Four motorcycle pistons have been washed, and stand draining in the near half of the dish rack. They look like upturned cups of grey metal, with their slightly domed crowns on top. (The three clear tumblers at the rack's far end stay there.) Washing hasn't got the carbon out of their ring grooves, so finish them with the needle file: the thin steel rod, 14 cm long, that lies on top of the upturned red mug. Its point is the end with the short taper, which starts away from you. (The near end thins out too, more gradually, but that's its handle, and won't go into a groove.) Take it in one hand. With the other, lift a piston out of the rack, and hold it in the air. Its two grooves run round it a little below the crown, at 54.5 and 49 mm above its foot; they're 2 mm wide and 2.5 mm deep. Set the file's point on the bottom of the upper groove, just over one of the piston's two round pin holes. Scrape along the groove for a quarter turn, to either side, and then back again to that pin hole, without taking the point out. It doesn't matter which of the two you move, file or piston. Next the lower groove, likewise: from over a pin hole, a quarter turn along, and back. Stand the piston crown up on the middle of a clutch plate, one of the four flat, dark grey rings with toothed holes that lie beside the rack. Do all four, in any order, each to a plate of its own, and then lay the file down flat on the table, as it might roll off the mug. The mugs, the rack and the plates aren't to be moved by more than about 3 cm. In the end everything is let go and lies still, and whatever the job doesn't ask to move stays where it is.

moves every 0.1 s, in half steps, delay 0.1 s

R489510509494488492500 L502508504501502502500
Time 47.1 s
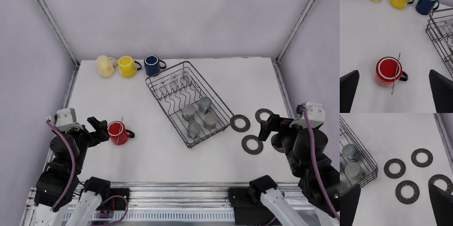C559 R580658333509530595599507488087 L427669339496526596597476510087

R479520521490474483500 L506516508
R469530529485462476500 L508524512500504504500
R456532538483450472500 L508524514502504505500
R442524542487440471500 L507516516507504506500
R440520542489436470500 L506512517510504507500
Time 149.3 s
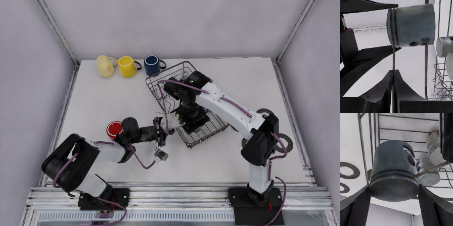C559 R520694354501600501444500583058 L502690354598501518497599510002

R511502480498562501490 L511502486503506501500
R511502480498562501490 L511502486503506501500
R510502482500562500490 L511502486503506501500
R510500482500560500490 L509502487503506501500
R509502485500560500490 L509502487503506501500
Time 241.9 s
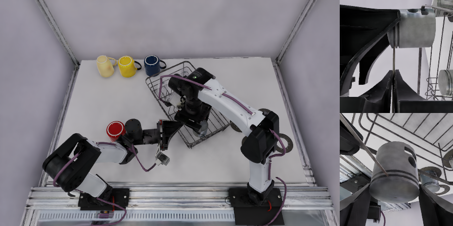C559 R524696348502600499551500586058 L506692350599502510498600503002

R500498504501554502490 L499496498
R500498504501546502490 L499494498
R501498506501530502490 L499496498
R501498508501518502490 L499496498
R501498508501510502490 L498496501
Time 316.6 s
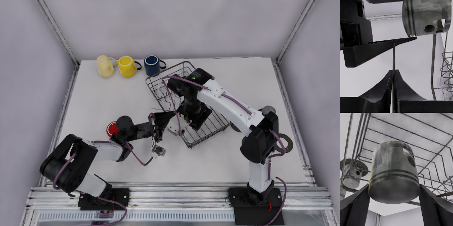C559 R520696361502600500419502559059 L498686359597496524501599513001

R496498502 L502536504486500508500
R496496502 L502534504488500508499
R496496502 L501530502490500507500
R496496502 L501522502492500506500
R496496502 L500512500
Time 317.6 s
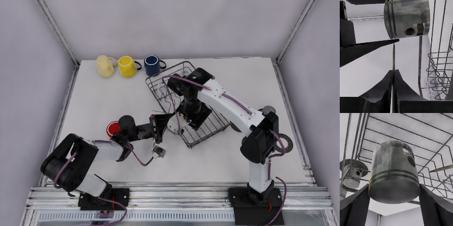C559 R520695361501600501420500560059 L498692359597503524496600505002

L500494500
L498494501
L500494500
L500494500
L500494500
L500494500
L500494500
L500494500
L500494500
L500494500
R496502495 L503494497501502497500
R491502491499502498490 L506496493
R490502487 L509496491499504498500
R489502485500504500490 L510500489499506498500
R492502486 L510502489497506499500
R495502489499506498490 L512502488497506499500
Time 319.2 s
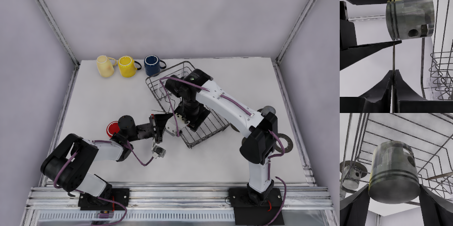C559 R518695359501600501420500560059 L498690359597501524497600507002

R498502490499506498490 L512504488496506500499
R498502490 L510506489496506500500
R499502492 L507504492498504501499
R499502494 L507504492501504502499
R500502496 L507504492505504502499
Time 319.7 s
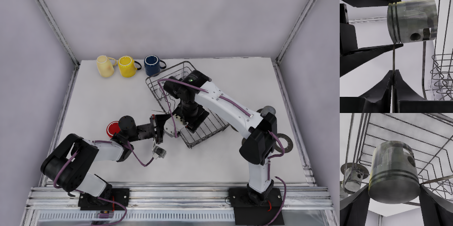C559 R517695358501600501421500561059 L499690358597501523497600508002

R500502496 L507502492510504502500
R500502496 L506500493512504503500
R500502496 L506502493515504504499
R501502497 L506502493513504505499
R501502497 L507502492513504505499
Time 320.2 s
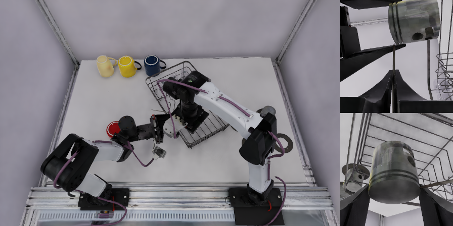C559 R517695358501600501422500562059 L499689358597500523496599514002

L507504492511504504500
L507504492506504504500
L506510493492504501500
L506512493479504498499
L506512495479504498499
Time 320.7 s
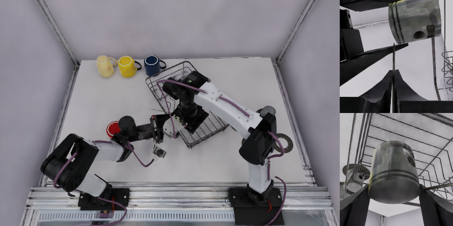C559 R517695357501600500422501562059 L499689358597500522495598520002

L506512495482504499500
L506510493487504499500
L506510493489504500500
L506510493491504500499
L506510493492504501500
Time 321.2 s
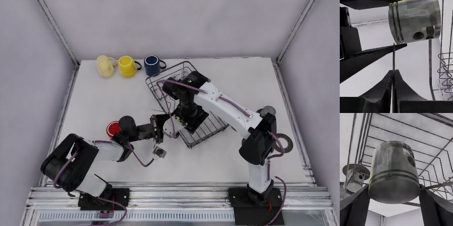C559 R517695357501600500422501562059 L499689358597500522496599515002

L506510493492504501500
L505508496494502501499
L504508498
L500508500
L500508500
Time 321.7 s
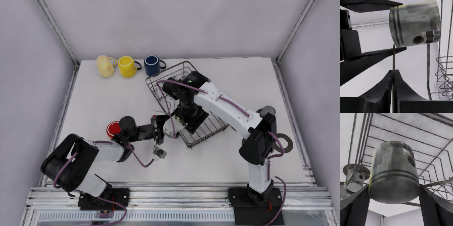C559 R517695357501600500422501562059 L500689357598500521497599512002

L501508502
L500508500
L500506500
L500506500
L500506500
L499506503
L500506500
L498506501
L498506501
L498506501
L498506501
L498504501
L498504501
hold
R505500511501494502490 L494504507501498502500
R511500519501486502490 L488504512501496502500
R511498519501486502490 L490502511
R513496523503488501490 L487500515500494500500
R515496524503490501490 L483498516502494499500
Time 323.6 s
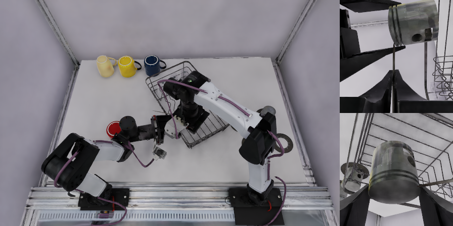C559 R518696358502600499419502559059 L500691357598502521496599511001

R514496522503492501490 L485496516502494499500
R515496519500494500490 L484492514504494498500
R514496516 L487488510505496498500
R512496512 L489486509505496498500
R509496509 L490486507505496498499
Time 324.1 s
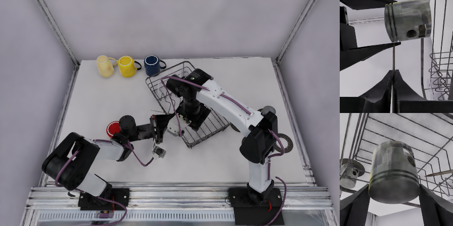C559 R519696361501600500417501556059 L498692359597503523495599509001

R509496505500504500490 L495492502491498495500
R508496503500510500490 L496494502476498491500
R504496500500510500490 L498494501476500491500
R503496497500510500490 L499490498483500492500
R501496497500508500490 L499486498492500493500
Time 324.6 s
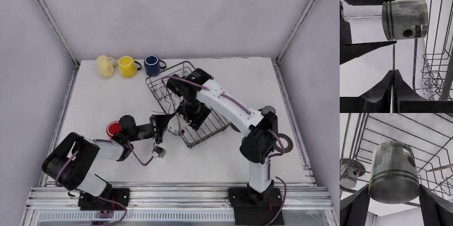C559 R520696361501600500418501557059 L498693359597504523496600499001

R501496497500506500490 L499484498
R502496499 L499482498
R503496501 L499482498505500496500
R503496501 L499480498506500495500
R503496501 L499482498506500495500
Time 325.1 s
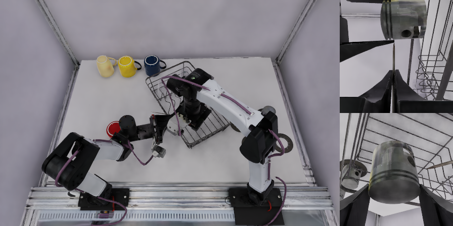C559 R520696361501600500419501559059 L498694359597504523497600495002

R503496501 L499482498506500495500
R502496499 L499484498505500498500
R502496499 L499488498
R502496499 L499492498
R500496500 L500496500
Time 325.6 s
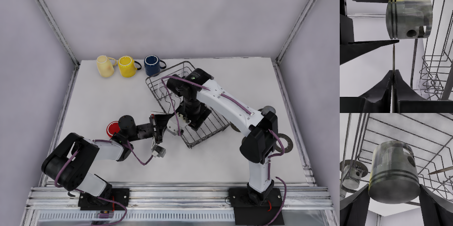C559 R520696361502600500420501560059 L498692359597502523499600497001

R500496500
hold
hold
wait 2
R497500497501502502490 L503504497498502501500
R492500493 L507504492496504500500
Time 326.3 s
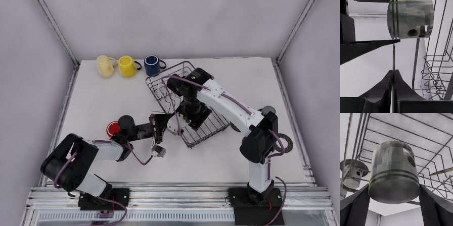C559 R520696361502600500420501560059 L498691359597502523499600497001

R491500489500504500490 L510504489496504500500
R488500488500504500490 L510502489
R490500487 L509502491496504500500
R491500489501504502490 L506502493
R494500492 L503502497
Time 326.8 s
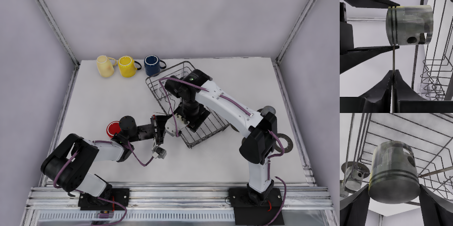C559 R519695359502600500421501561059 L500692357598502521499600497001

R495500494 L505502496
R496500495 L503500497500502500500
R496500495
R494500496 L502498499504500500500
R494500496 L502496499510500502500
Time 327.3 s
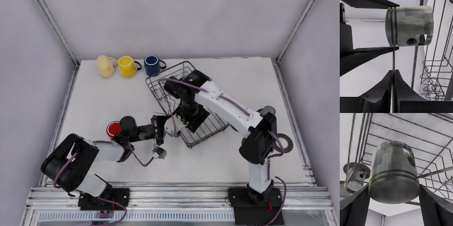C559 R518695358502600500422501563059 L500692357598502521499600497001

R494502496501500502490 L502496499514500502500
R494502496 L502494499517502503500
R493502494 L501494497517502503500
R493502494 L501494497516502502500
R495502494 L501494497513502501500
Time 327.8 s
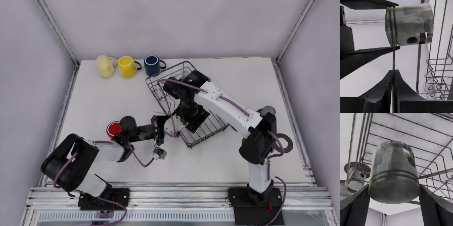C559 R518695358503600501422502563059 L500691357598502521497600503001

R496502495 L503496497509502500500
L503498497497502499500
L503500497488502497500
L503500497489502496500
R502496499 L501498497491502495500
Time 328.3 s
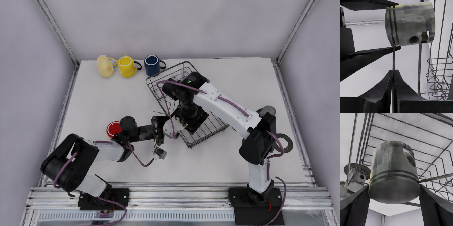C559 R518696357503600500422502563059 L500692357598503521496600504002

R503496501 L503496497494502496500
R503494501 L503496497
R501494502 L503494497
R501494502 L503494497
R500494500 L503494497
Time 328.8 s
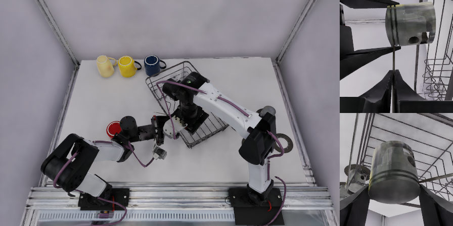C559 R518696357502600500422502563059 L500692357598503521497600501002

R500494500 L501494497
R500496500 L501496497
L501496497
hold
hold
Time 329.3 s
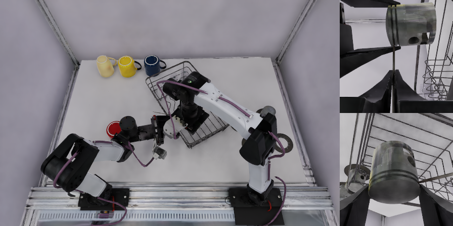C559 R518696357502600500422501563059 L500691357598502521498600500002

hold
R501500502499504498490 L501500497
R503500501499508498490
R505500498500522500490 L505500496
R505500496500536500490 L507500492
R507500492502548499490 L508500490500504500500
R508500490502556499490 L510500489
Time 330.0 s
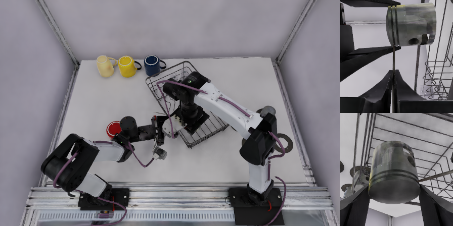C559 R518696356502600500428502570059 L501691356598502520498600500002

R508500490503562501490 L510500489500504500500
R508500490503564501490 L510500489
R508500490503566501490 L510502489500504500500
R507500490503566501490 L510502489
R507500490503566501490 L510502489500504500500
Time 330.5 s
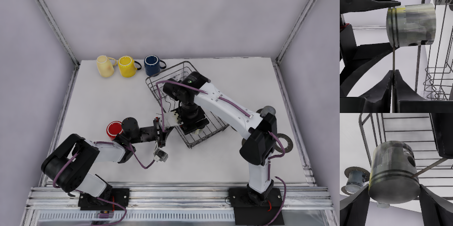C559 R521696353502600499456502590059 L503691354599502516498600500002

R505500491503566501490 L510502489
R504500494503566501490 L508502490500504500500
R505500496503566501490 L508502490
R504500498503566503490 L508502490500504500500
R503500501503566503490 L508502490
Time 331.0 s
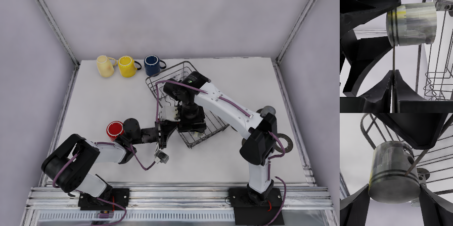C559 R522695350503600498491502600059 L504691352599501514499600500002

R503502501503568503490 L507502490
R501502502505568502490 L507502492501502502500
R499500503505568502490 L506504493
R500502504505566502490 L504504494501502502500
R499502507505566502490 L504504494
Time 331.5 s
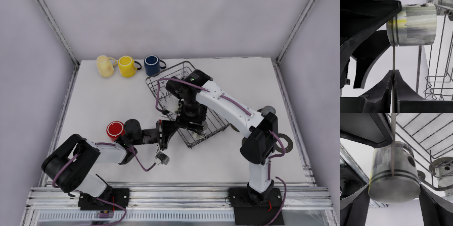C559 R524695348503600498528501596059 L506691350599501512499600500002

R500502509505566502490 L504504494
R500502509505566502490 L503504497
R497502508505566502490 L503504497
R498502510504558500490 L501504497
R499502512503552501490 L502504499
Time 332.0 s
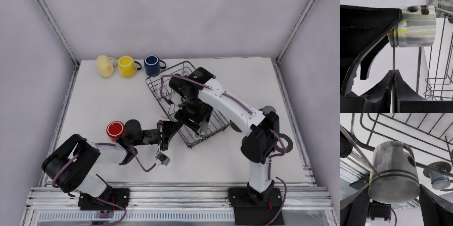C559 R524695347502600498560500580059 L506691349599501511499600500002

R497502512503534501490
R499502513504520500490
R498500514504510500490
R497502512504506500490 L499504503
R497502512 L499504503
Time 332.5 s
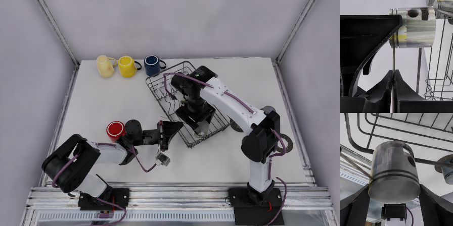C559 R525695347502600498572500569059 L507691349599501511499600501002

R497500512 L499504503
R497500512 L499504503
R497502512 L499504503
R497502512 L499504503
R497500512 L498504501
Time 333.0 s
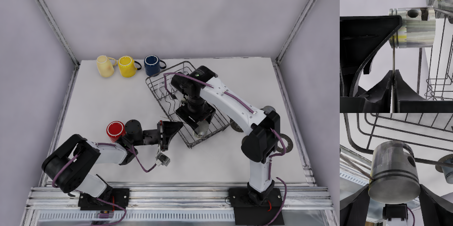C559 R525695347502600498573499568059 L506691349599501511498600501002

R498500510
R498502505 L500504500
R499504503 L500506500
R498504501 L500508500
R498504501 L502508499
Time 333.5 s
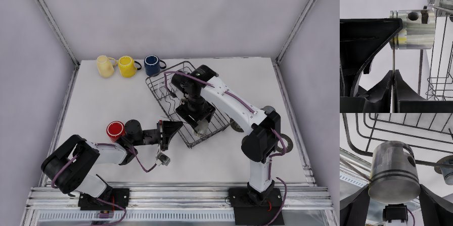C559 R525695348502600500574499568059 L506690349599501512499600502001

R498504501 L501506497
R498504501 L502506499
L500506500
L500504500
L500502500
L500502500
L500502500
R500500500498490501490 L500500500502502499500
R500498500498480501490 L498500501
R500498500498470501490
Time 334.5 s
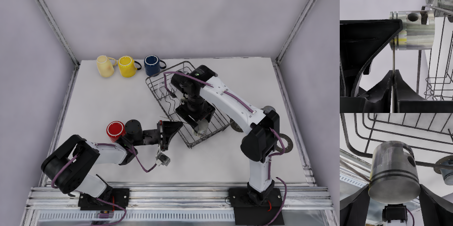C559 R525696349502600500573498568059 L506691349599502512498600501001

R502498499498460501490 L498500501
R501498497498450501490 L498500501502500499500
R500498496497442499490 L495500504
R501498493497436497490 L495500509
R500498491497432497490 L493500510
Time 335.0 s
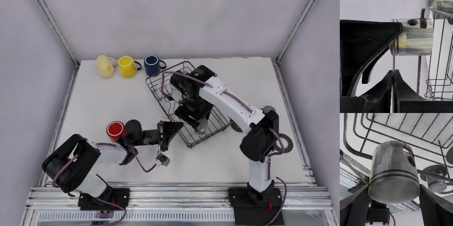C559 R524696351501600501556498582059 L507691349600502510498600502001

R503498492497432497490 L491500513
R504498494496434495490 L490498516502492499500
R504498494496434495490 L487500519502492499500
R503498492495434494490 L488498521502490499500
R503498492495432494490 L484498523502490499500
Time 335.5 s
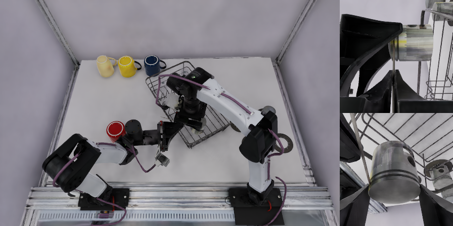C559 R523696353500600502524498597059 L507691348600501509498600502001

R503498492495432494490 L485498524503490501500
R502498495495432494490 L483498525501488502500
R502498495495432494490 L482500528500488500500
R500498496495430494490 L482500528500488500500
R500498496495430494490 L480498529500486500500
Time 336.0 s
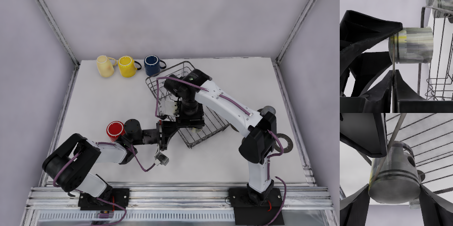C559 R521696355499600503488497599059 L506691350599501510498600502001

R500498496495430494490 L480498529500486500500
R500498496495430494490 L480498529500486500500
R498498496495430494490 L479498531500486500500
R498498496495430494490 L477498532500486500500
R498498496495430494490 L477498532500486500500
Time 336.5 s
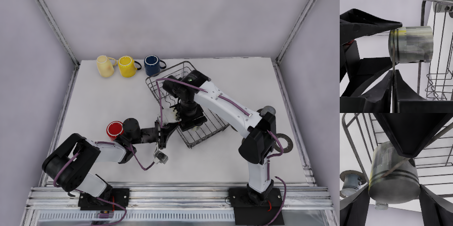C559 R519696357499600503453497588059 L504691352599501512498600502001

R498500496495432494490 L477498532500484500500
R499500494495438494490 L479500531500486500500
R501500493495444494490 L478498530500486500500
R504500489495462494490 L482498528500486500500
R509500485493478494490 L483498525500486500500
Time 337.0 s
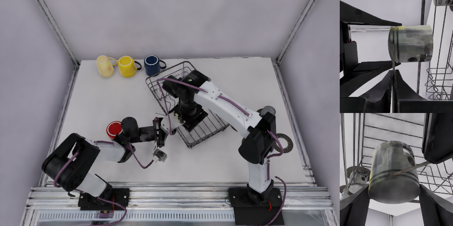C559 R517696360499600503427497568059 L502691354599501515498600502001

R511500482493488494490 L484498523500488500500
R511500482493492494490 L486498522500488500500
R511500482493492494490 L486498522500488500500
R513500481493494494490 L486498522500488500500
R513500481493494494490 L487498519500490500500
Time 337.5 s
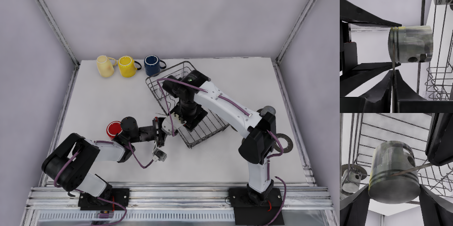C559 R516696360499600503423497564059 L502691354599501515498600502001

R513500481493496494490 L489498518500490500500
R513500481493498494490 L491498515500492500500
R508500483 L495498509
R503500492
L504496494
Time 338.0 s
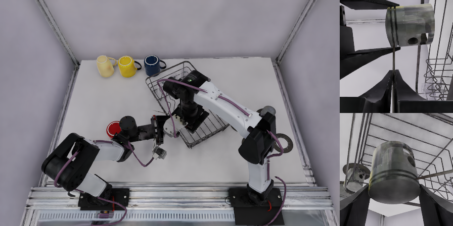C559 R518696358502600500422502562059 L500692357598502521498600502001

L506496493
R500500504 L504496494
L504496494
L504496494
R500498504 L504496494
R500498504 L502494495
R500498504 L503494497
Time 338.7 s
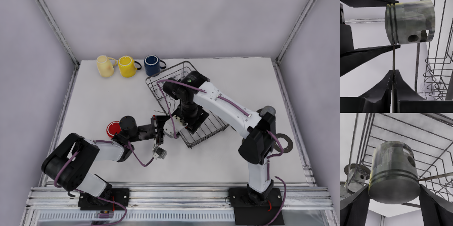C559 R518696357502600499422503562059 L500692358598502521497600501001

R500498504 L503494497
R500496504 L502494495
R499496503 L503494497
L503494497
L503494497
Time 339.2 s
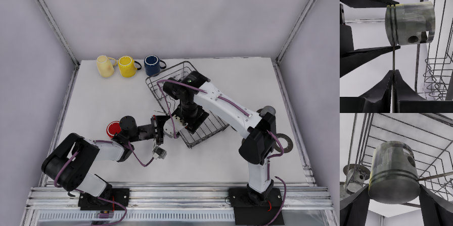C559 R518696357502600500422502562059 L500692357598502521497600501002

L503494497
L501494497
L500496500
L500496500
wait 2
R504498509501488502490 L494496507502496499500
R507498521501476502490 L490496511
R512498526500476500490 L487498515502494499500
R517500528500478500490 L484498518500492500500
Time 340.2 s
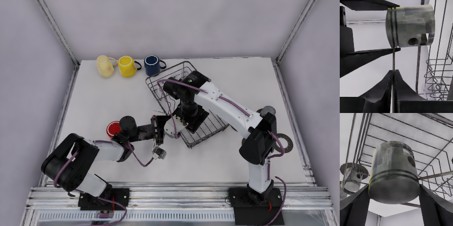C559 R517696358501600500419501559059 L500691357598502521498600502002

R514502522499486498490 L484500518500492500500
R511502515499488498490 L486500517500492500500
R508502512499490498490 L489502514500494500499
R507502510500492500490 L489502514
R506502508500494500490 L491502513
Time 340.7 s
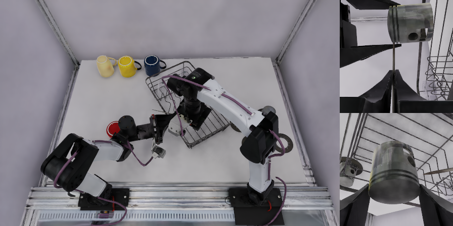C559 R519695361501600500416501554059 L499691358598501522498600502002

R506502504500506500490 L493508510484496498499
R508502499500518500490 L497512503469498494500
R507504497499518498490 L497512503472498495500
R504504494499514498490 L499510503479498496500
R499504492499508498490 L502506499486500498500
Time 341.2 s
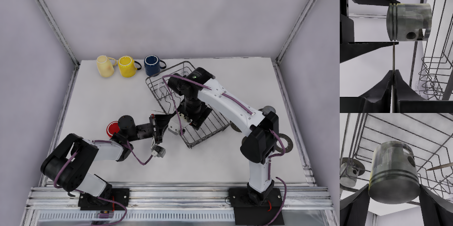C559 R520695361501600501418500558059 L498692359597501523500600493002

R498504495 L502506499491500500500
R500504496 L501504502494498501500
R500504496 L501504502
R499504498 L499504503
R499504498 L500506504
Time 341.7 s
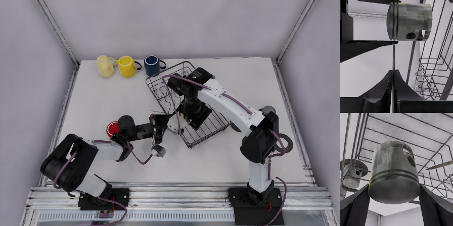C559 R520695361501600501420500560059 L498692359597501522501599490002

R499504498 L498508505
L498508505
L499506503
L499504503
hold
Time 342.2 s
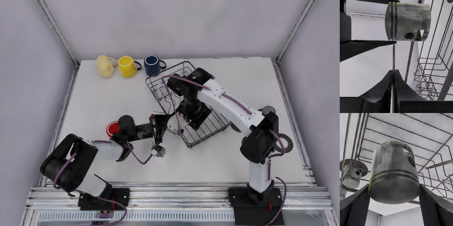C559 R520695361501600501420500560059 L498692359597502523500599489002

hold
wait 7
R497502493 L502496499504502500499
R491502489498502501490 L503496497507502501499
R489502485 L506496495509504500499
R488502483498504501490 L507496492509504500500
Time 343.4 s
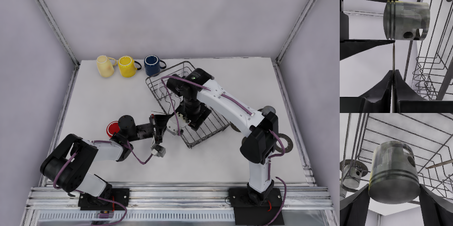C559 R519695360501600501420500560059 L498693359597503523500599488002

R492502486 L509496491506504499499
R492502488 L509496491506504499499
R495502489500504500490 L506496495506502499500
R496502491 L505496496506502499499
R497502493 L504498498504502498499
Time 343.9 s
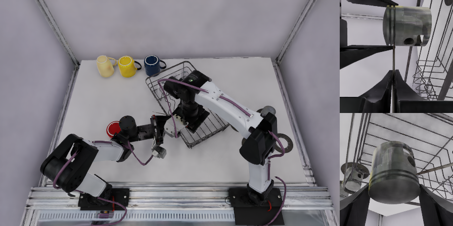C559 R518695358501600501421500561059 L499693357598503521500599489002

R498502495 L504498498502502499500
R500502496 L504500498497502497499
R501502497 L502502499492500497500
R498502496 L504502498488500497499
R498502496 L504504498485500496499
